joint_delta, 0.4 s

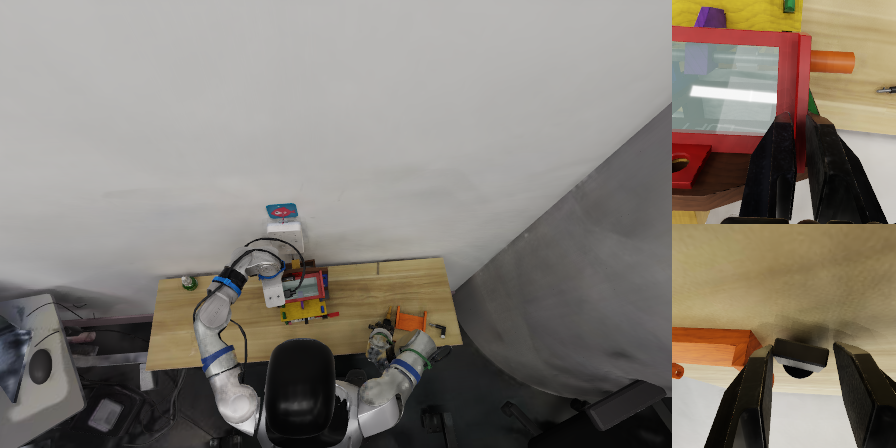R joints -61 -46 129 -2 -55 51 44, 230 -227 18, 53 -29 -80, 33 94 -13, 31. L joints -106 45 -96 39 -14 -57 -82, 301 107 230, -7 -1 -100, -15 99 0, 6. Camera 30 -40 1205, 43 -2 -90, -1 -100 2

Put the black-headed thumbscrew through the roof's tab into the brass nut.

R530469473494506512426499 L500500500500500500500494
